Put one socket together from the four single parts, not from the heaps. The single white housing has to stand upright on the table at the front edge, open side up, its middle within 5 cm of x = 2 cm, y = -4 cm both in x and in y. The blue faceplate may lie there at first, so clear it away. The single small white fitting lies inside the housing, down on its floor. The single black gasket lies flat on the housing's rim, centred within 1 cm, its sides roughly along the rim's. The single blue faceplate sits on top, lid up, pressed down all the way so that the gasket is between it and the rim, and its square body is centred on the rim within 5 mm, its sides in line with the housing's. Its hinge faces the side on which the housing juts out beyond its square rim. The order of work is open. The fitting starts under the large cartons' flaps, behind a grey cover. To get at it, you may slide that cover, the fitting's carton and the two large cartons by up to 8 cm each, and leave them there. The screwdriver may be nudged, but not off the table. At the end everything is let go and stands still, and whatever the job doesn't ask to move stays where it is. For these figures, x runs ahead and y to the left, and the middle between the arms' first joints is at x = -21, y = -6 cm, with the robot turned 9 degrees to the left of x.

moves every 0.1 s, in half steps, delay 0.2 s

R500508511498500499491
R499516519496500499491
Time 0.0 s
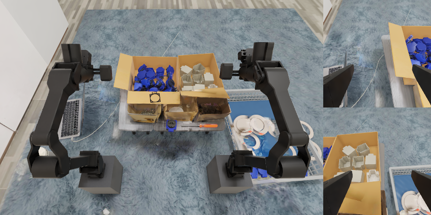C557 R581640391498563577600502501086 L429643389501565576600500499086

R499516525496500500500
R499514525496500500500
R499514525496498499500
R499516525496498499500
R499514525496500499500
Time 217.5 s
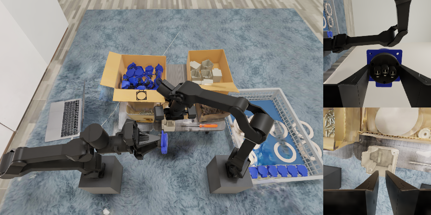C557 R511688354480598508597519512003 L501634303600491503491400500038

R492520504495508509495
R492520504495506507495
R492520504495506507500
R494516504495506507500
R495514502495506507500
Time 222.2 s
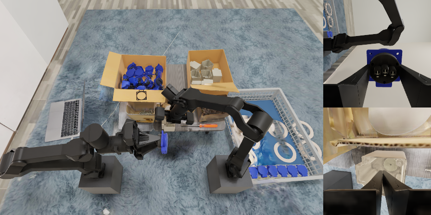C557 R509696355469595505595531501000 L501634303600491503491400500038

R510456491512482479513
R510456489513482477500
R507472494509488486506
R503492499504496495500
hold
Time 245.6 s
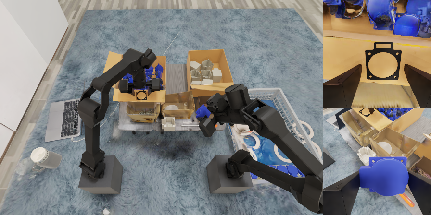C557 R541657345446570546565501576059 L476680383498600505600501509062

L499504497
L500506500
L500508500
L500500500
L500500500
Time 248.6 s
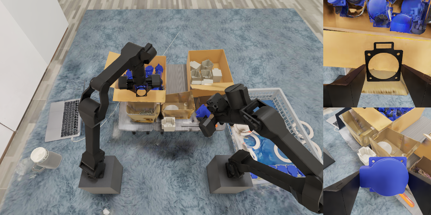C557 R541657345446570546565501576059 L478671380499600505599501513050

L514496484500484496500
L514496484500484496500
L517496483500480496500
L521496478500476496500
L514496486499484497500
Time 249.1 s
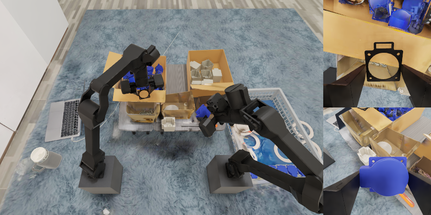C557 R541657345446570546565501576059 L483670376501600504595498530050

L514496486499484497500
L517494483500480496500
L522496476500476496500
L514496484499484497500
L514498486499484497500
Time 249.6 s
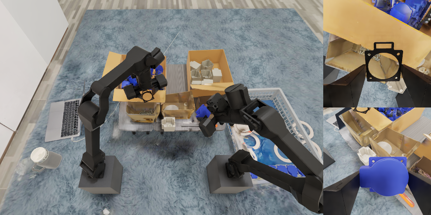C557 R541657345446570546565501576059 L487669373503600504589496545050

L517496483500480496500
L521496478500476496500
L514498486499484497500
L514498486499484497500
L519498483500480496500
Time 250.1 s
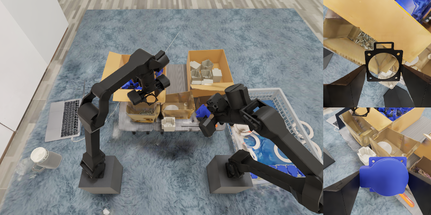C557 R541657345446570546565501576059 L492669369504600504581494559050

L523498479500476496500
L515500488500484496500
L515502488499484497500
L520502486498478499500
L523502483497474501500
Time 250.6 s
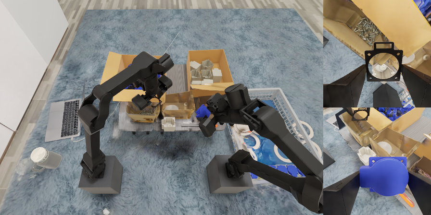C557 R541657345446570546565501576059 L496669366506600505569492572050

L523502485497474501500
L524504486497474501500
L524506487497476501500
L524506487497476501500
L526506488497474501500
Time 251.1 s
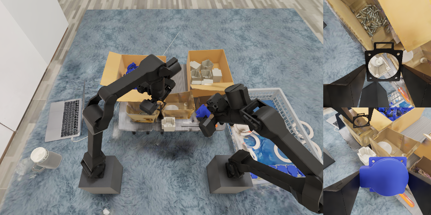C557 R541657345446570546565501576059 L503670363504600504552495585050

L524506487497474501500
L524508487497474501500
L526508488497474501500
L526508488497476501500
L526508488497476501500
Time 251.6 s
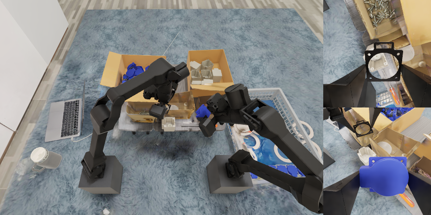C557 R541657345446570546565501576059 L508672361502600503533497594050

L526508488497474501500
L524508487497474501500
L515504493497486501500
L513506494497486501500
L515506495497482503500
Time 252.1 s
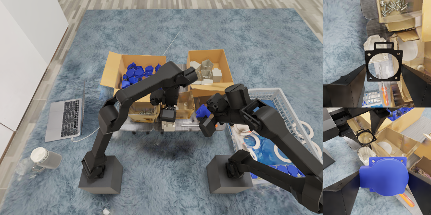C557 R541657345446570546565501576059 L514674359500600502514498599050

L518508492497478503500
L515506493497484503500
L511506498497492503500
L508510501
L508510501
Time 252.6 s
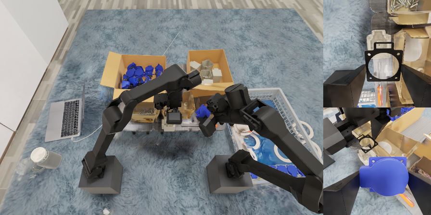C557 R541657345446570546565501576059 L517677358499600501501499600050

L508510501
L506508500500498500500
L507508498
L504508500
L504508500
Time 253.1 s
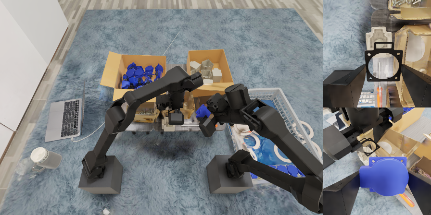C557 R541657345446570546565501576059 L518679358498600500500500600050

L504508500
L504506500
L504508500
L504508500499498502500
L504510500
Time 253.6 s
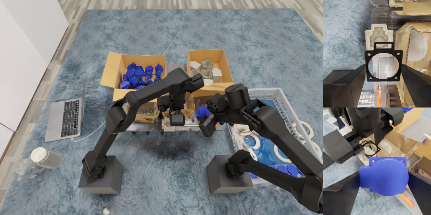C557 R541657345446570546565501576059 L519681358498600500500500600050

L504506500
L504508500
L504506500
L503504499
hold
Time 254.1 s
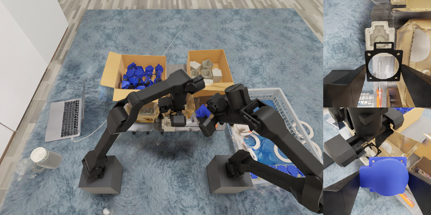C557 R541657345446570546565501576059 L520683358498600500499500600050

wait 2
L494506498
L488512498
L484516496
L486512497
L486512497
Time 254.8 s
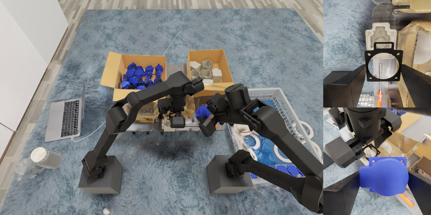C557 R541657345446570546565501576059 L518686357498600500499500600050

L490508498
L492510497
L494510498
L494510500
L494508500
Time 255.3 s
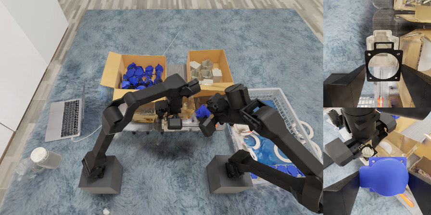C557 R541657345446570546565501576059 L516688357498600500499500600050

L494506500
L494506498
L494508498
L496506499
L498506499
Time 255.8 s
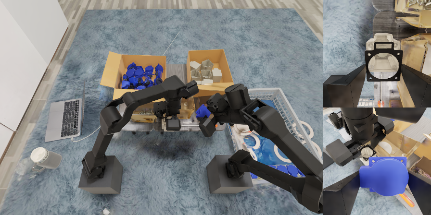C557 R541657345446570546565501576059 L515690357498600500499500600050

L497506501
L496508500
L496510500
L497508501
L498508499
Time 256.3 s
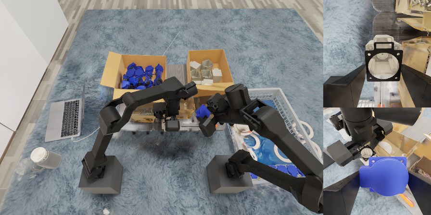C557 R541657345446570546565501576059 L514692357498600500499500600050

L498506499
hold
hold
hold
hold
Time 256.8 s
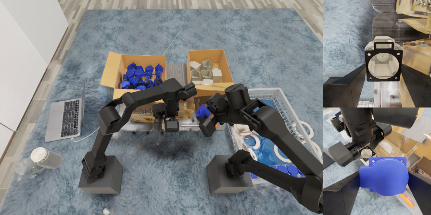C557 R541657345446570546565501576059 L514693357498600500499500600050

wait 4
L500504500
L500508500
L501506498
L500508500
L501508498
L500506500
L501508498
